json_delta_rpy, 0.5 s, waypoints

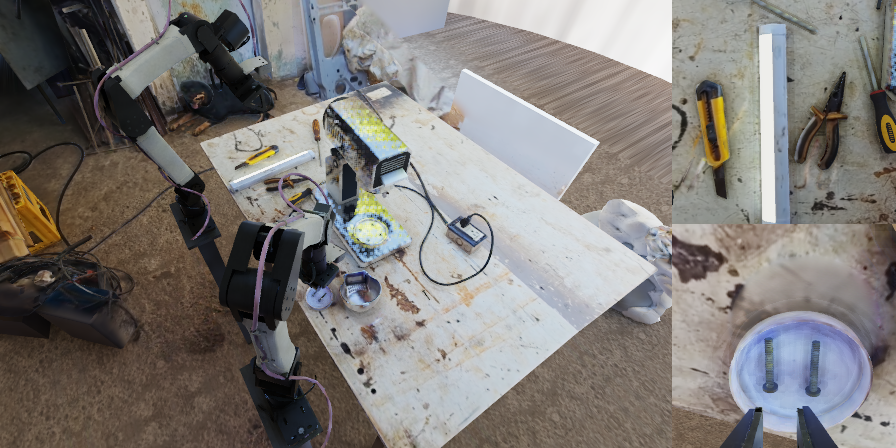R 188 -130 52, -1 -1 -100, 38 -93 1, 13. L 279 363 307, 47 2 -88, 3 -100 -1, 90. Camera -10 -547 841, 34 55 -76, 85 -53 0

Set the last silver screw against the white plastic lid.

{"right": {"position": {"x": 85.1, "y": -100.2, "z": 79.3}, "rotation": {"roll": 0.1, "pitch": -0.3, "yaw": 27.8}, "grip": 0.14}, "left": {"position": {"x": 0.1, "y": 0.0, "z": 0.1}}}
